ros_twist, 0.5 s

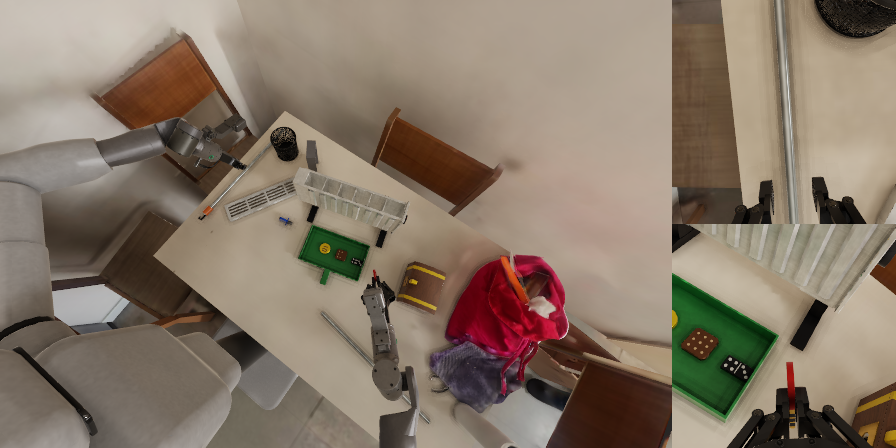R 452 -231 130, 69 48 -53, 68 -68 27, 5. L 516 374 62, 31 -1 -95, -1 -100 0, 30. Camera 353 -161 871, 22 16 -96, 58 -81 0

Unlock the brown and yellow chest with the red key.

right_twist: {linear: {x: 0.023, y: -0.021, z: -0.038}, angular: {x: -0.48, y: 0.29, z: 0.42}}
right_gripper: {position: 0.000}
left_twist: {linear: {x: 0.000, y: 0.000, z: 0.000}, angular: {x: 0.00, y: 0.00, z: 0.00}}
left_gripper: {position: 0.030}
